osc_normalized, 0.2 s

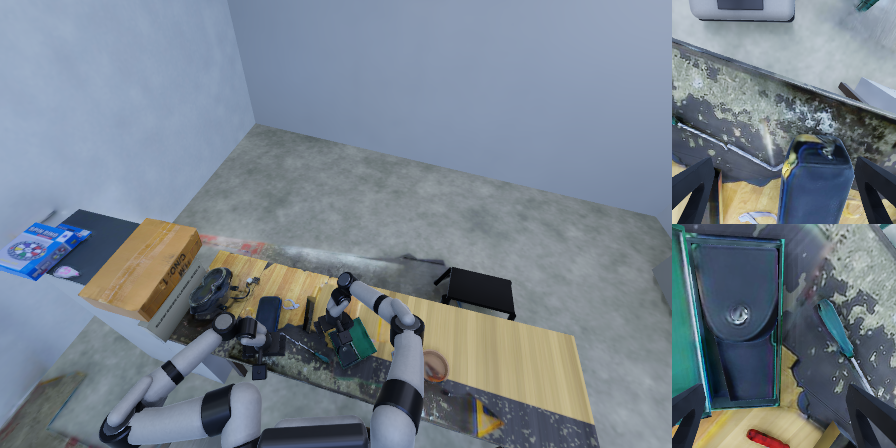R 382 -39 80, -27 2 -96, -38 92 12, 90. L 300 187 154, -3 0 -100, -2 100 0, 89. Camera -70 -44 1184, 68 -2 -73, -4 -100 -2

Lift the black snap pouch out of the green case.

[0.003, -0.067, -0.011, -0.104, -0.019, 0.067, -0.99, 0.000, 0.000, 0.000, 0.000, 0.000, 0.000, -0.98]
